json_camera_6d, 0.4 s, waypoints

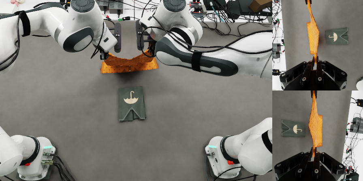R 72 -210 838, -13 16 98, -9 -98 15, 11. L -149 -187 830, 3 22 98, 3 98 -22, 12. Camera 1023, 3 -39 -92
{"right": {"position": [0.072, -0.210, 0.838], "rotation": [-0.987, 0.071, -0.142, -0.093, -0.984, 0.152], "gripper": 0.011}, "left": {"position": [-0.149, -0.187, 0.830], "rotation": [0.999, -0.031, -0.024, 0.025, 0.976, -0.218], "gripper": 0.012}}

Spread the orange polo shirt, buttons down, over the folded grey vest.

{"right": {"position": [0.085, -0.135, 0.854], "rotation": [-0.990, 0.032, -0.136, -0.061, -0.975, 0.212], "gripper": 0.000}, "left": {"position": [-0.145, -0.124, 0.845], "rotation": [0.997, -0.065, -0.034, 0.055, 0.974, -0.221], "gripper": 0.000}}
